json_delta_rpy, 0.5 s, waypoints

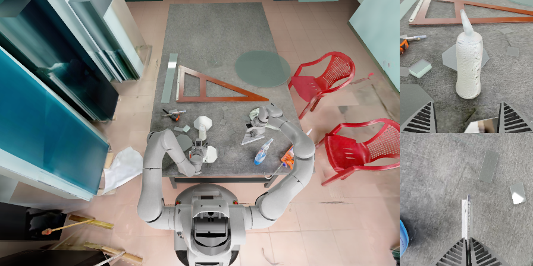R 614 -318 163, 14 6 -99, 93 33 15, 2. L 580 41 118, 78 -8 -62, -9 -100 1, 82. Camera -167 25 1407, 54 1 -84, 0 -100 -2

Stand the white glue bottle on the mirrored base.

{"right": {"position": {"x": 1.2, "y": -0.9, "z": 2.0}, "rotation": {"roll": -0.2, "pitch": -0.3, "yaw": -0.1}, "grip": 0.00}, "left": {"position": {"x": 61.0, "y": -4.1, "z": 31.9}, "rotation": {"roll": -0.1, "pitch": -6.4, "yaw": -6.4}, "grip": 0.71}}
